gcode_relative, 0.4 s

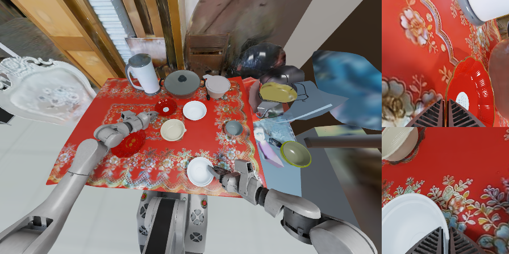R 361 -236 33, 39 60 -70, 29 -80 -53, 7. L 679 130 31, 76 -23 -61, 49 -41 77, 4. Base. Camera 283 -158 632, 46 7 -89, 9 -100 -3

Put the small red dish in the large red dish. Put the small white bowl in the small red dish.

T1 G91 G1 X0.6 Y1.4 Z37.7 A0.2 B-0.1 C-0.1 S7.5
T2 G91 G1 X-17.7 Y11.5 Z13.8 A0.4 B-0.4 C0.0 S0.0
